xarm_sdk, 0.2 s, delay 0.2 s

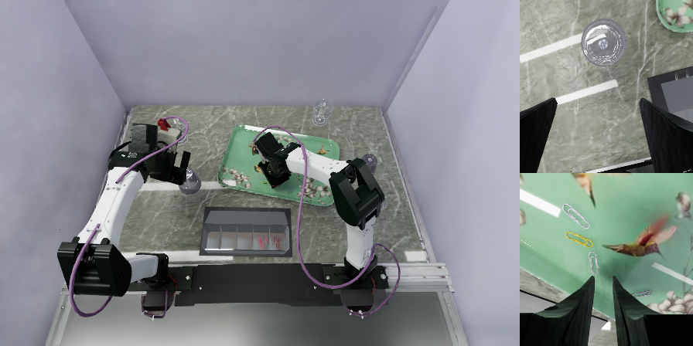R 327 -63 35, 31 14 -94, 50 -86 4, 18. L 290 276 168, 54 -16 -83, -29 -96 -1, 86. Camera -178 6 948, 52 -1 -86, -1 -100 1
right.set_servo_cartesian([326.8, -63.2, 34.7, 177.5, -19.9, 31.1])
right.set_gripper_position(177)
left.set_servo_cartesian([290.2, 275.6, 168.1, -179.1, -34.4, -17.6])
left.set_gripper_position(850)

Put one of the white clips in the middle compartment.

right.set_servo_cartesian([333.6, -50.0, 31.9, 179.6, -23.0, 33.0])
right.set_gripper_position(175)
left.set_servo_cartesian([290.4, 275.5, 168.1, -179.2, -34.3, -17.6])
